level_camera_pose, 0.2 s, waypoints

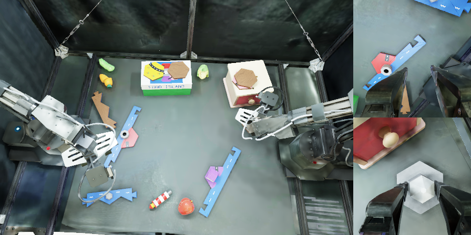R 318 843 368, 28 82 49, 89 -2 -46, 38. L -238 739 197, -1 100 -1, -89 -1 -45, 34. Camera 890, 1 91 41, 100 -1 0
R580711342528582549589498454038 L440685299499600499411499455034

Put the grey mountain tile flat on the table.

R574709341523583551592499460000 L440685299500600499411499454035
